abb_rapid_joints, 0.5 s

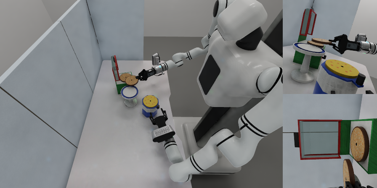R joints -13 113 -105 -67 -27 -41 128, 406 -188 144, 89 44 -11, -10 -5 -99, 9. L joints -22 -120 51 19 105 92 -57, 287 43 89, 22 -96 -19, -92 -27 28, 62. Camera 375 431 730, 0 -64 -77, -100 -1 0
T_ROB_R: MoveAbsJ [-13.4,113.3,-105.4,-67.0,-27.5,-40.7,127.9], vmax, fine, tool0;
T_ROB_R: g_MoveTo 8.8;
T_ROB_L: MoveAbsJ [-22.3,-119.6,51.4,19.2,104.7,92.4,-57.1], vmax, fine, tool0;
T_ROB_L: g_MoveTo 62.0;

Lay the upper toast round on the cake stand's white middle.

T_ROB_R: MoveAbsJ [-8.6,112.2,-107.8,-61.9,-28.3,-47.5,128.2], vmax, fine, tool0;
T_ROB_R: g_MoveTo 0.0;
